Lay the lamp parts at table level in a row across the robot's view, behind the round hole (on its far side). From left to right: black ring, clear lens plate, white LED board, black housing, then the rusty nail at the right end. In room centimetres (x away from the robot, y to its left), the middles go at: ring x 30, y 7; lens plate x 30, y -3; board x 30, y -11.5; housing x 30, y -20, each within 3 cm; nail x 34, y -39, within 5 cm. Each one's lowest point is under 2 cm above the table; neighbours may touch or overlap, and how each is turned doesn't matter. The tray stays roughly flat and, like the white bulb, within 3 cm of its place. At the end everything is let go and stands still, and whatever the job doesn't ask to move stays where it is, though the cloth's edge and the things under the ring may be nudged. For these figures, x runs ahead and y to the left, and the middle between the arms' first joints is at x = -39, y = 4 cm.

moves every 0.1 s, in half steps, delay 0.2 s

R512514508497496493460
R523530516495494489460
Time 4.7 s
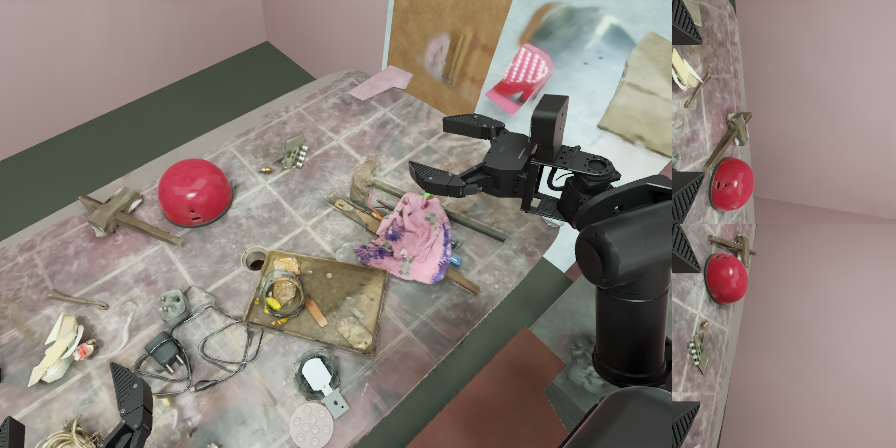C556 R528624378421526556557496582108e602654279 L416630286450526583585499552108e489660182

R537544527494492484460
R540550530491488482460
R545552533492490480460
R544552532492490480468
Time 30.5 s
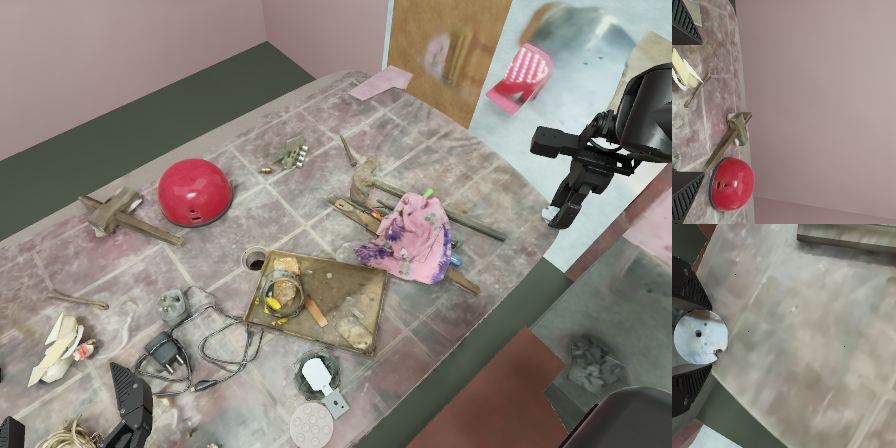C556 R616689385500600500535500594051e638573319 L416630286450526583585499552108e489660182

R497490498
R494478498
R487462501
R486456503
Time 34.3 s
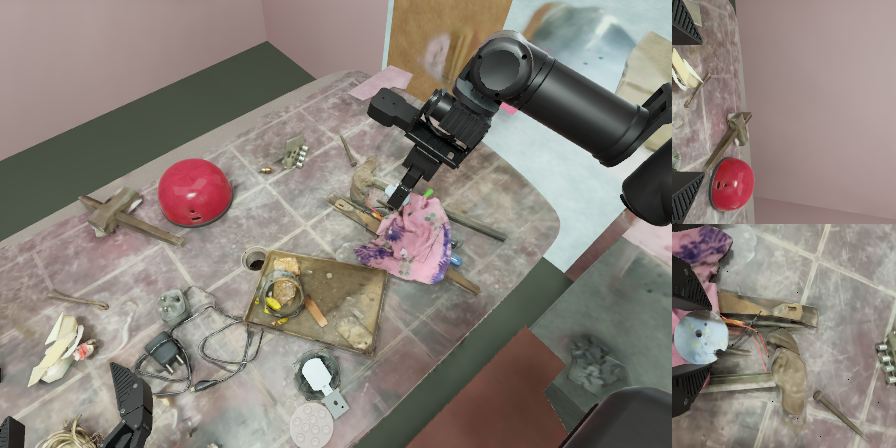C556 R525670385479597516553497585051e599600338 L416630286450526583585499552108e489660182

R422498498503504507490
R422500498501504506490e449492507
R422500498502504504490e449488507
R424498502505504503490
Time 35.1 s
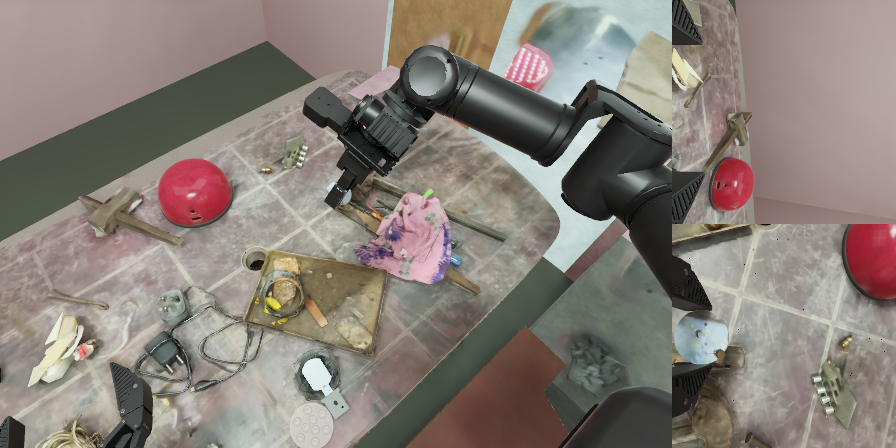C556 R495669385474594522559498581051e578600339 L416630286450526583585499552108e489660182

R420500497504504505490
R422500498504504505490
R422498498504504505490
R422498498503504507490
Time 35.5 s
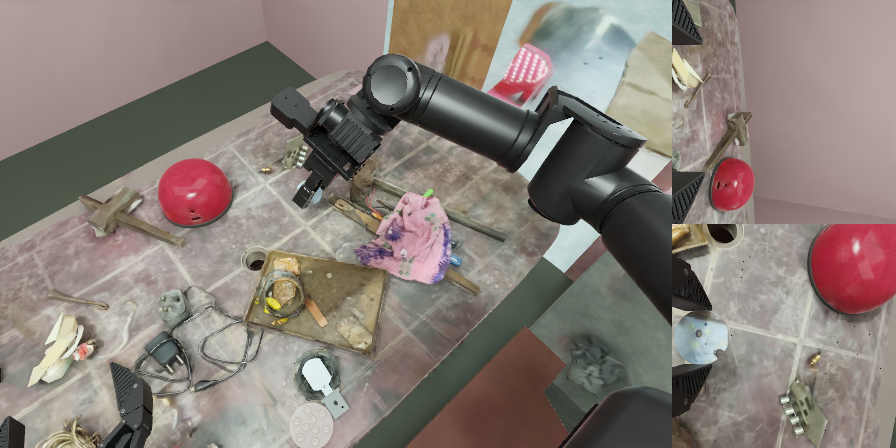C556 R480669385471592525561497579051e567600337 L416630286450526583585499552108e489660182

R423500496503504507490
R432514497502504504490
R437526496502504504490
R458536498
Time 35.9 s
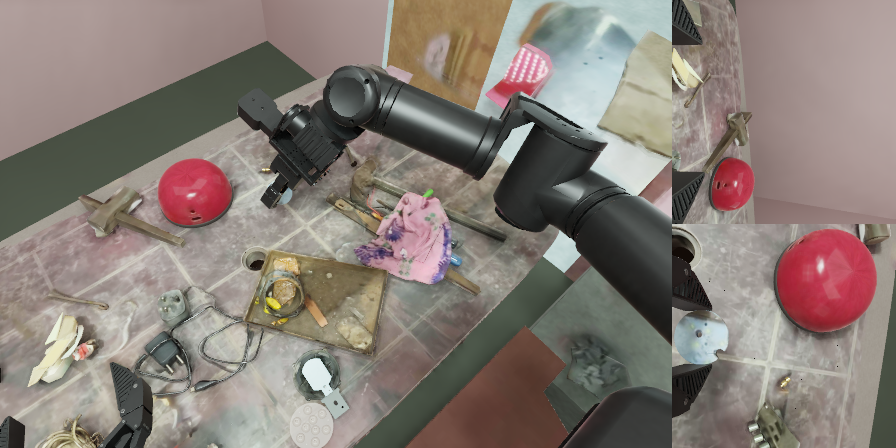C556 R465670385468591528564499577051e555599334 L416630286450526583585499552108e489660182

R473542496
R486542500
R491538496
R497532498
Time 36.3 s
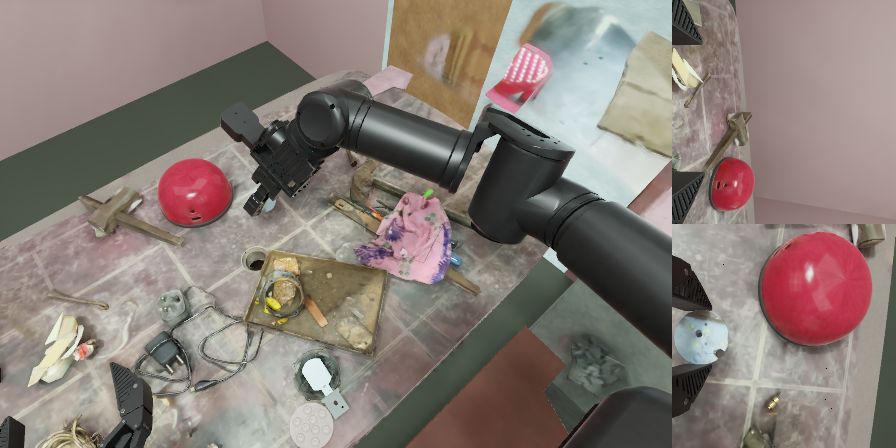C556 R459677385467590529565499576051e548599330 L416630286450526583585499552108e489660182

R498520499
R497516498
R495516497
R498520496
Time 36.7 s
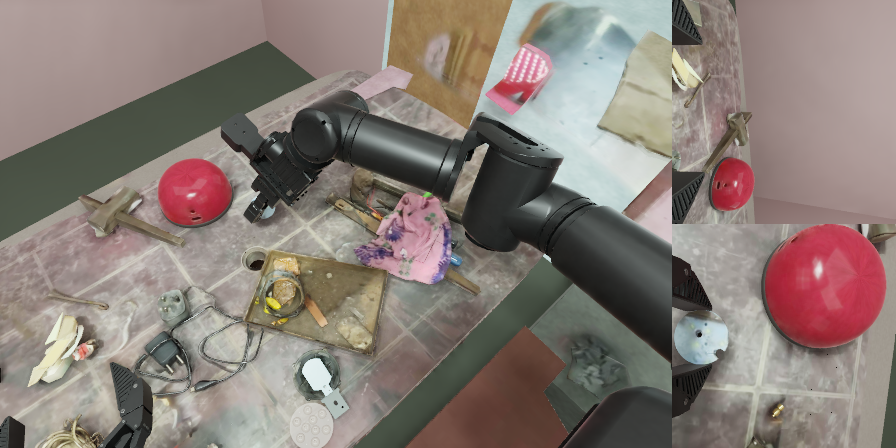C556 R458681385468590529565499576051e546600328 L416630286450526583585499552108e489660182

R497518498
R497518498
R497518498
R497512498
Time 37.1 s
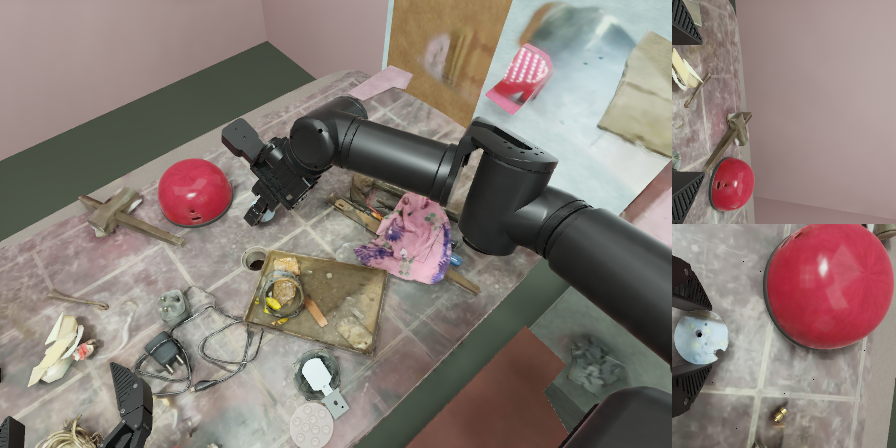C556 R458684385468590529565499576051e545601328 L416630286450526583585499552108e489660182

R499506497
R497502498
hold
hold
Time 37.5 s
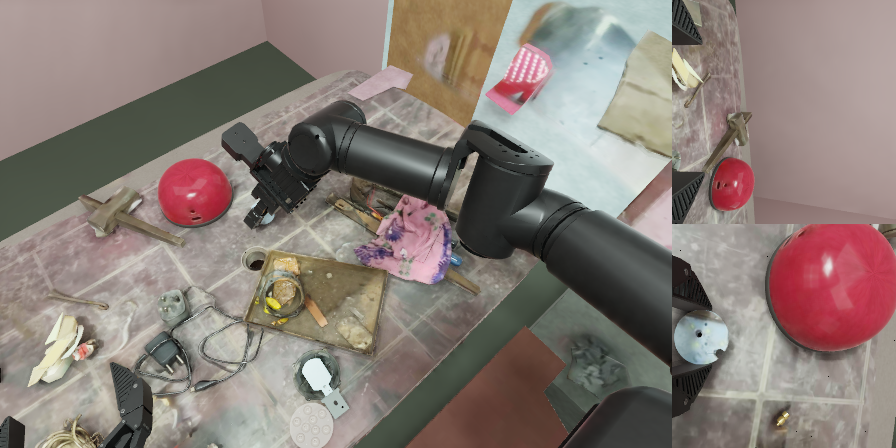C556 R458686385468590529565499576051e544602327 L416630286450526583585499552108e489660182

hold
hold
hold
hold
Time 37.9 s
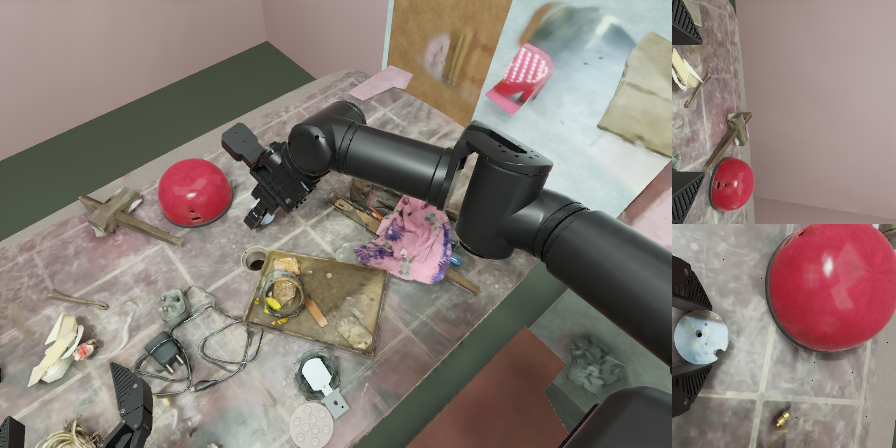C556 R458686385468590529565499576051e544602327 L416630286450526583585499552108e489660182

hold
R500500500500500500514
R500500500500500500509
R500500500500500500507
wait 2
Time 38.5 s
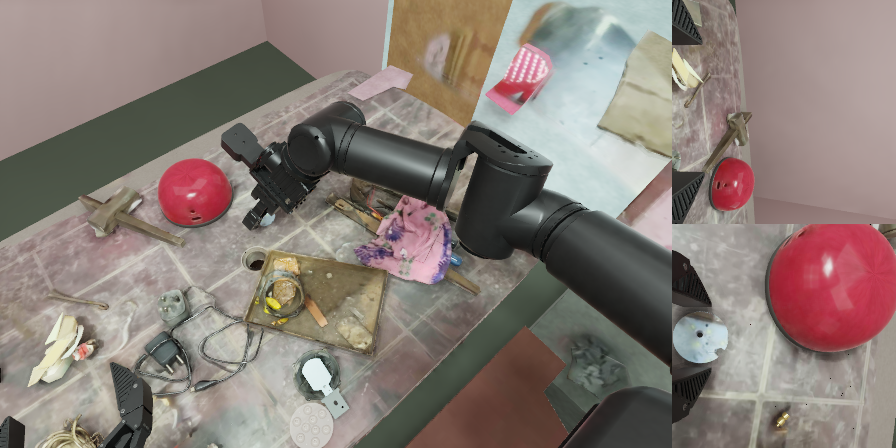C556 R458686385468590529565499576059e544602327 L416630286450526583585499552108e489660182

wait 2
R502486497
R506474495
R513458492
R518452488
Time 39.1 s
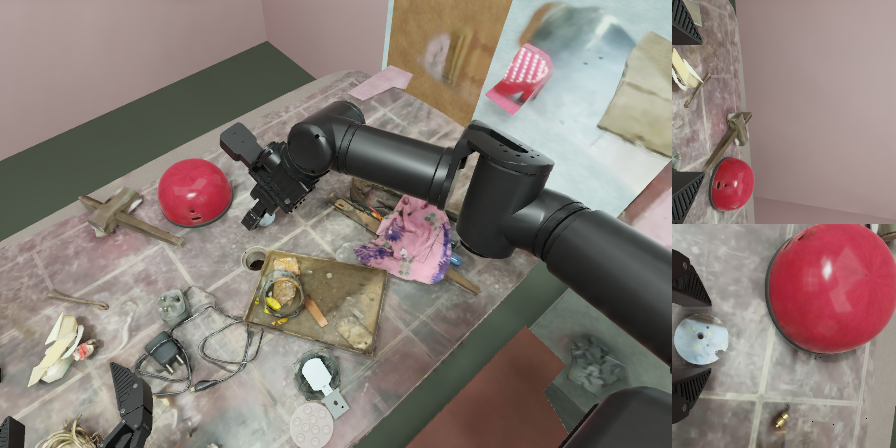C556 R458683384468590529564498576059e546602328 L416630286450526583585499552108e489660182

R519444479
R522444474
R515466486
R507490497
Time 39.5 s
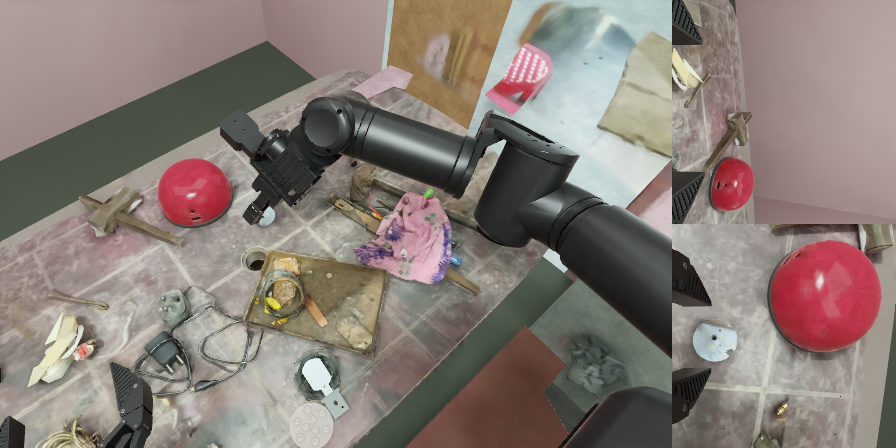C556 R462672380468590529565498576059e552602332 L416630286450526583585499552108e489660182

R504502501
R504500501
R504500501
R504500501
hold
